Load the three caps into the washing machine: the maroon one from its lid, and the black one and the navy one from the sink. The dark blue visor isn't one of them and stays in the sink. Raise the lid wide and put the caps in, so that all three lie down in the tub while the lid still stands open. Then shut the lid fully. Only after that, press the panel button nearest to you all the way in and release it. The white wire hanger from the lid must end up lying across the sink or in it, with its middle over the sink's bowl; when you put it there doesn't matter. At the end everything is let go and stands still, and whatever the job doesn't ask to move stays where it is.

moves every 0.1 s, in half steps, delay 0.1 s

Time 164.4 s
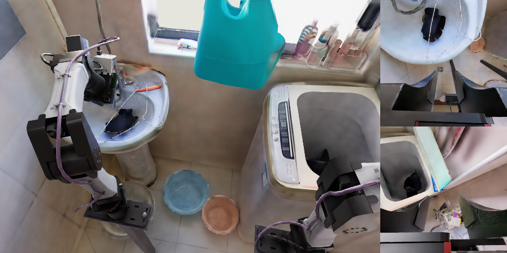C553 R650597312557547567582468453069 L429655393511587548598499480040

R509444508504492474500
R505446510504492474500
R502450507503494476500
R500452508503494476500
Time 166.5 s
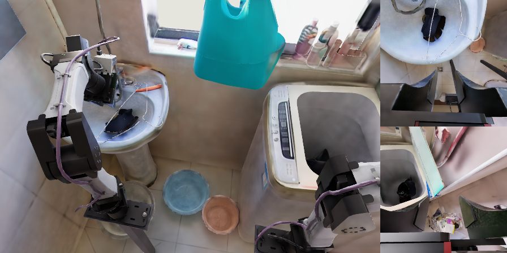C553 R652590313560538571579459455069 L429655393511587548598499480040

hold
R514512518
R527522538499500499500
R538528553
R546522560498502493500
R550514556498504490500
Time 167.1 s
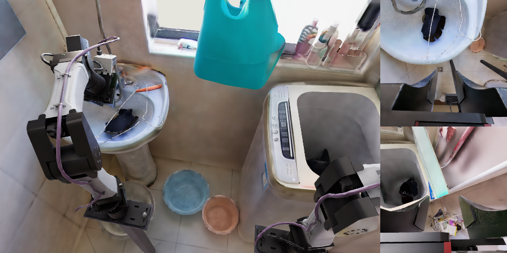C553 R655597320557541571582462457069 L429655393511587548598499480040

R554510554499506489500
R519512544496506486466
R486518536495504485466
R450518525489502479480
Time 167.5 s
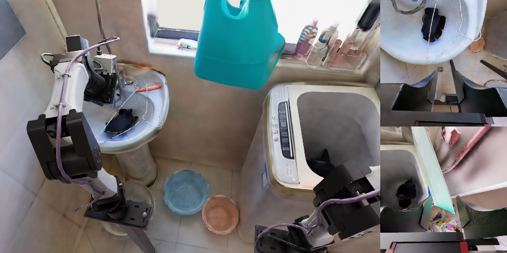C553 R659602328559541570580457458036 L429655393511587548598499480040

R422508521487498475500
R419508521485496475500
R423512522482494473500
R429516519481496470500
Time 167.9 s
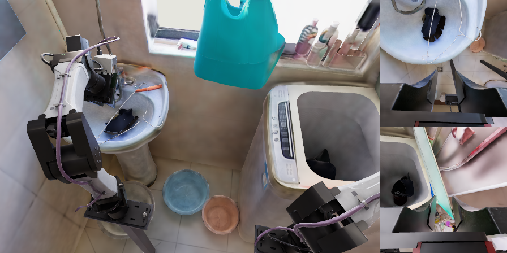C553 R645605331562540568576447462036 L429655393511587548598499480040

R451512512485498475500
R454516509483500474500
R455520508482502473500
R452526508482502473500
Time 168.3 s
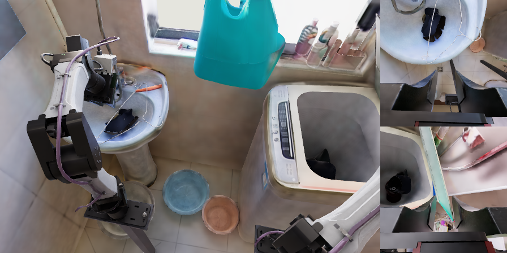C553 R634610334564539567571436470036 L429655393511587548598499480040

R451530504480506474500
R455530502479510473500
R462528501480512474500
R464532495480514474500
